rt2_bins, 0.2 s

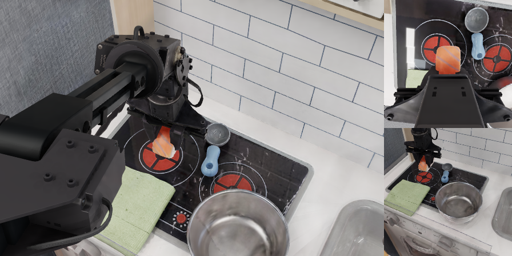R 316 104 84, 7 3 -100, 17 -98 -2, 22. Camera 2 -130 616, 51 32 -80, 53 -85 0

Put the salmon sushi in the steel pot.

0 110 92 130 126 130 128 203
